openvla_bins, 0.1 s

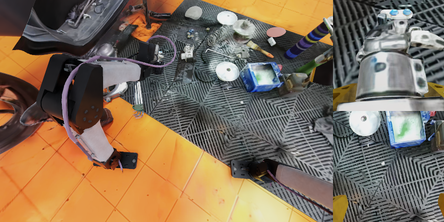R 438 -88 286, 3 -15 99, 100 5 -3, 94. L -68 -261 627, 14 -46 88, 98 16 -7, 66. Camera 574, -3 -30 -95

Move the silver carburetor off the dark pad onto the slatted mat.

128 128 128 128 128 128 255 129 130 132 127 128 128 70
